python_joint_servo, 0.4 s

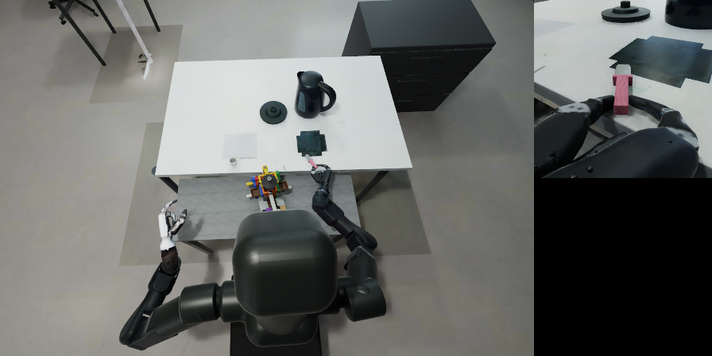R joints -31 -26 42 13 50 10 -63, 570 -208 9, 81 51 -30, 52 -85 -4, 12, tips 0 103 165, -2 139 179, -10 98 117, -31 99 119, -48 100 120. L joints 16 52 -13 -16 -20 -21 40, 331 375 161, 71 -70 1, 64 65 41, 44, tips -7 107 159, -6 174 167, 8 110 110, 33 113 109, 41 114 111. Camera 40 24 1092, 40 1 -92, -2 -100 -2
right.servo_j([-0.544, -0.448, 0.730, 0.226, 0.877, 0.180, -1.100])
right.gripper.move(0.012)
right.move_thumb(0.000, 0.103, 0.165)
right.move_index(-0.002, 0.139, 0.179)
right.move_middle(-0.010, 0.098, 0.117)
right.move_ring(-0.031, 0.099, 0.119)
right.move_little(-0.048, 0.100, 0.120)
left.servo_j([0.276, 0.902, -0.228, -0.287, -0.350, -0.371, 0.700])
left.gripper.move(0.044)
left.move_thumb(-0.007, 0.107, 0.159)
left.move_index(-0.006, 0.174, 0.167)
left.move_middle(0.008, 0.110, 0.110)
left.move_ring(0.033, 0.113, 0.109)
left.move_little(0.041, 0.114, 0.111)

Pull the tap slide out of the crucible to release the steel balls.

right.servo_j([-0.541, -0.448, 0.728, 0.221, 0.876, 0.183, -1.102])
right.gripper.move(0.031)
right.move_thumb(0.000, 0.101, 0.166)
right.move_index(-0.003, 0.147, 0.181)
left.gripper.move(0.050)
left.move_thumb(-0.007, 0.108, 0.159)
